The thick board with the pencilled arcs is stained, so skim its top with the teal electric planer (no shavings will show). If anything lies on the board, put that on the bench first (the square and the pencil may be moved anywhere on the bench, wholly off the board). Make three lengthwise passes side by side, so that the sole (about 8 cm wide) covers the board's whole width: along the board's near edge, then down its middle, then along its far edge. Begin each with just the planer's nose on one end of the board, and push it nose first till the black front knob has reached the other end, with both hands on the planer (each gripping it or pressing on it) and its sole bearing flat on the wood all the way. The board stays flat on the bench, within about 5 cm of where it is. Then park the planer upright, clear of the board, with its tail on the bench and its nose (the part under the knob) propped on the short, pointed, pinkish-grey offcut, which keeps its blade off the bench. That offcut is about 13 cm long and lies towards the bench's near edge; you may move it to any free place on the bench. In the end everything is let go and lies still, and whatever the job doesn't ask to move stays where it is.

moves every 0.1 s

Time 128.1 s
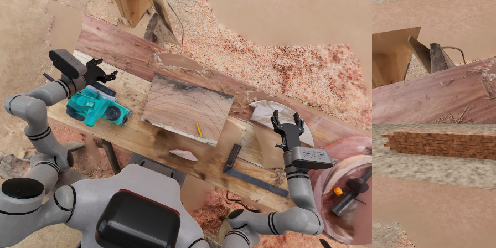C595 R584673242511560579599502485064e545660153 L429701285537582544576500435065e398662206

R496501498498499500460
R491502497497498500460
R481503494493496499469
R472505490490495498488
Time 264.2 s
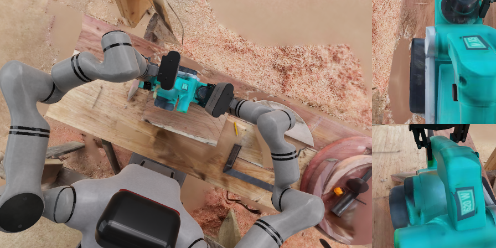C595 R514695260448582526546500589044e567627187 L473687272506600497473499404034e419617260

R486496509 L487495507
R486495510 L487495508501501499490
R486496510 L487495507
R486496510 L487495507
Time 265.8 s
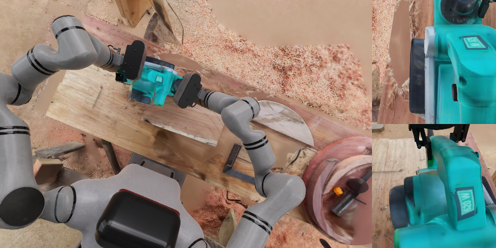C595 R492694266449582526546501589044e557628197 L451687279506600497472498404034e401617259

R487496509 L488494508
R487497510 L488494508
R487497510 L488495508501501499490
R487497509 L488495508
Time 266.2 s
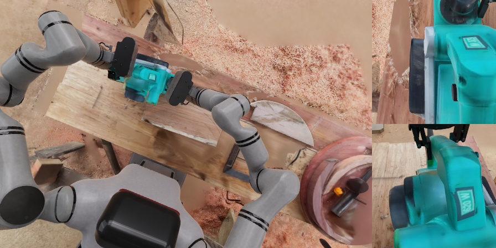C595 R486694268449582526546500589044e553628200 L446687280506600496472498404034e397616258

R489497509 L490495507
R488497509 L490495507
R488497509 L489495508
R487497509 L489494508
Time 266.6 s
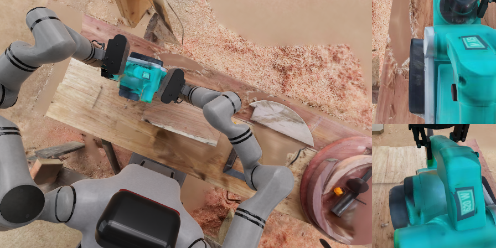C595 R481694270449582526546501589044e550628202 L440686282506600496472498404034e393615257

R487498509 L489495508
R487498509 L488495508
R487498509 L488495508
R487497510501502500490 L488494508
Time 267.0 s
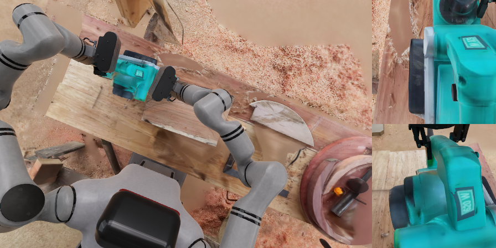C595 R475694271449582527547501589044e545627205 L434686284506600496472498404034e389615256

R493497508 L494494507
R493498508e493503502 L495495507
R491498508e491503502 L493495507
R489498508 L491495507
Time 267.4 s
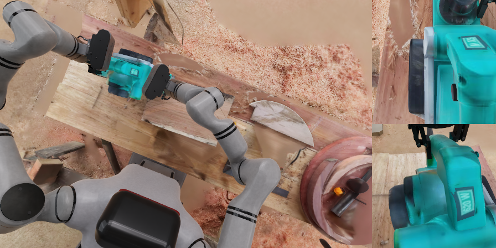C595 R471694272449582527547500588044e542628206 L430686285505600496472498404034e387614255

R491497508 L492495507
R492497509 L494494508
R493497509 L495494508
R495497507 L497494507
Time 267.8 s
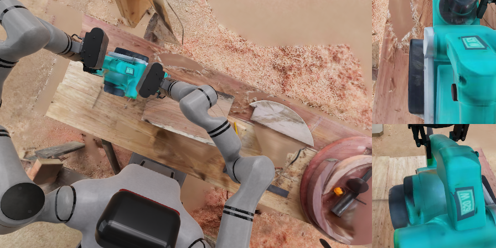C595 R467694274449582527547500588044e538627208 L427686286505600496472498404034e385614254

R496498507 L498496506
R496500507 L498497507
R496500507 L498498507
R497500507 L499497507
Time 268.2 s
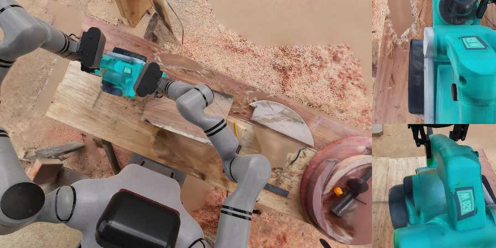C595 R465695274449582527547501588045e536627208 L425687286506600496472497404034e384614253

R497499507 L499497507
R498499507 L499496507
R500499507e502495502 L501497506
R501500506e504495501 L502498506
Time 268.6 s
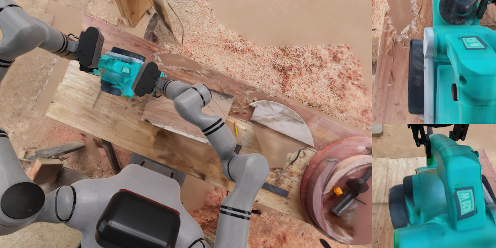C595 R464696274449582527547500588045e535627209 L423688287505600496472497404034e383614253

R502501506 L504499505502501498490
R502502506 L504500505502501498490
R502501505 L503500505
R502501505 L503500505
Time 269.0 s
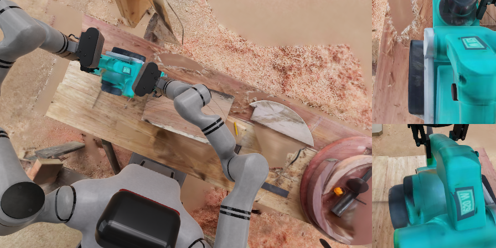C595 R464698275449582527547500588045e535627209 L424689287506600496472498404034e383615252

R502502505 L503500505
R501501505 L503499505
R501501505 L503499505
R501501505 L503499505
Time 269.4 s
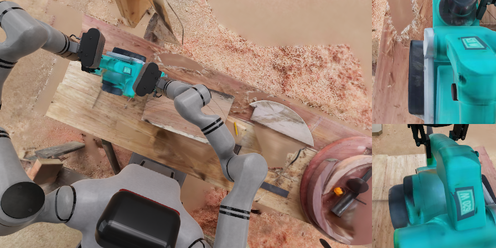C595 R464699275449582527547500588045e535627209 L424691287506600496472498404034e383616252

R501500505e504496501 L503499504
R501500504e504496501 L503499504
R502500504 L504497504
R502499504 L504497504
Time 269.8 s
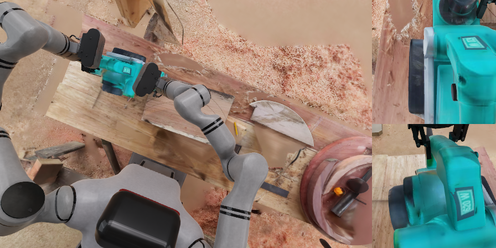C595 R464699275449582527547500588045e535626209 L423691287506600496472498404034e383616252

R502499504 L504496504
R502499504 L505496504
R502499504 L505496504e502503501
R502499504 L504496504
R502500503 L503498502
R501500502 L502499501
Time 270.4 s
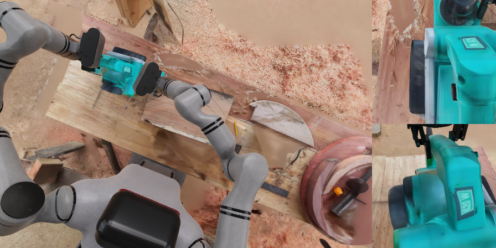C595 R464699275449581528548500588045e535626209 L424691288507600497471499404034e383617252

R501500502 L502499501
R501500502 L502499501
L502499500
L502499500
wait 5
R503500501 L503499500
R505500501 L505499500
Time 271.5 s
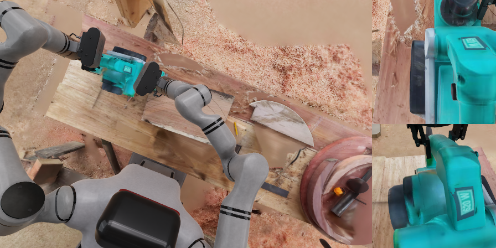C595 R465699276449581528548500588045e536626209 L424690288507600498471500404034e384617252

R508500500 L508500499
R509500499 L508500497
R509500498 L508500496
R508500497 L507501496
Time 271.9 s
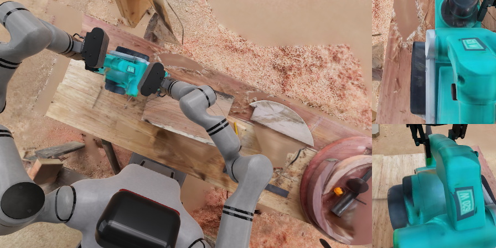C595 R468699275449581528548500588045e538627208 L428690288507600498472500404034e385617253

R508500497 L507501496
R508500497 L507501496
R508500497 L507501496
R508500497 L507502496
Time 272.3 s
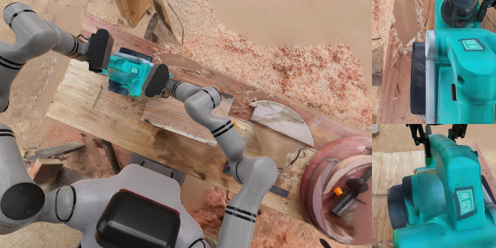C595 R471699274449581528548500587045e541627207 L431689287507600498472500404034e387617254

R508500497 L507502496
R508500497 L507501496
R508500497 L507501496
R508500497 L507501496
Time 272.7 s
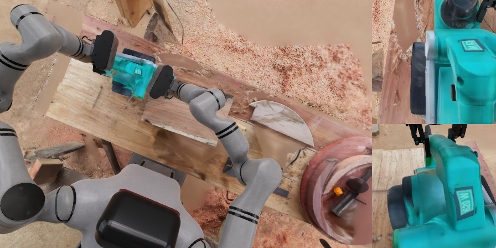C595 R474699274449581528548500588045e544627206 L434689286507600498472500404034e389618254

R508500496 L507502496
R508500496 L507502496
R507500497 L506501496
R507500497 L506501497
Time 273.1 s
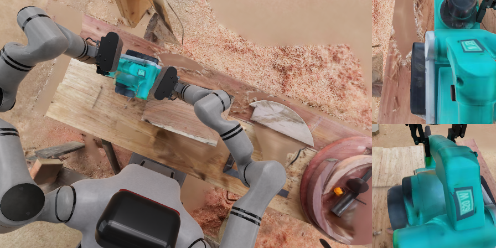C595 R477699273449581528548500588045e546628204 L437689285507600498472500404034e390618255

R508500497 L507501497
R508500497 L507501496
R508500497 L507501496
R508500496 L507502497
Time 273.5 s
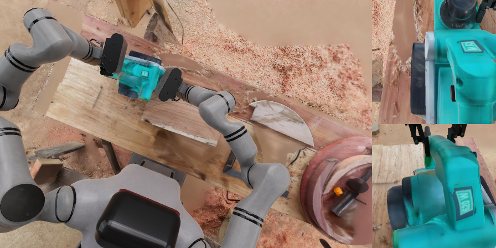C595 R480699272449581528548500588045e549628203 L440689284507600498472500404034e392618256

R508500497 L507502497
R507499497 L506502497
R507499497 L506501497
R507499497 L506501497
